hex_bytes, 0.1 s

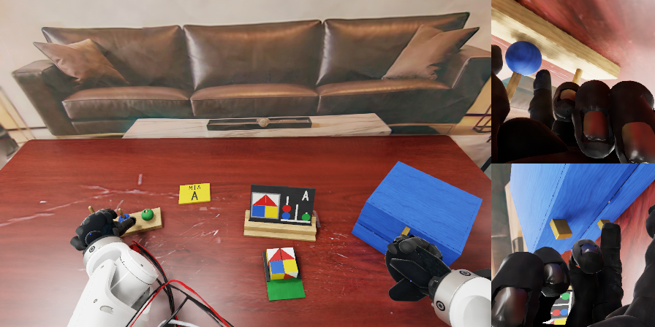R 350 515 240, 68 71 18, 38 -13 -92, 25, tips -53 -138 167, -25 -167 161, -30 -151 102, -14 -149 95, -3 -130 70. L -319 584 411, 22 58 79, -96 -1 27, 40, tips -32 131 202, -15 171 193, -1 133 118, 2 131 100, 14 126 83. Camera 616, 0 68 73, 100 0 0

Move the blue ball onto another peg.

800800800800800800B4D8008008008008008008008008008008008008008008008187FF81B8008008008A7800800800800800800800800800800800800800800800
